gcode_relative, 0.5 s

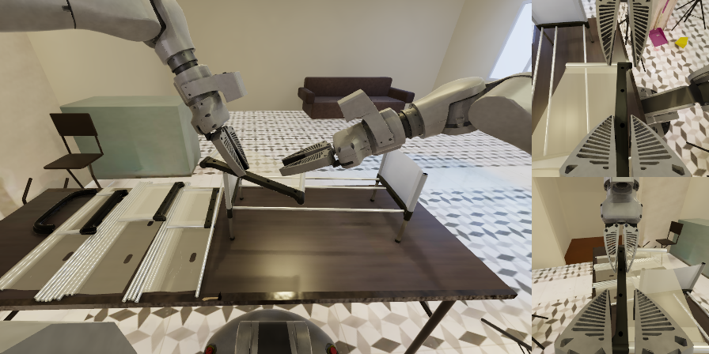R 217 -27 365, 17 87 -45, 98 -19 1, 40. L 238 84 348, -9 -43 -90, -98 19 1, 24. Base. Camera -236 27 596, 87 0 -50, 0 -100 1

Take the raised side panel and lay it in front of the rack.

T1 G91 G1 X2.8 Y12.2 Z-6.5 A0.0 B0.8 C-0.4 S39.5
T2 G91 G1 X0.0 Y-0.9 Z3.1 A0.0 B-0.3 C-0.3 S0.0
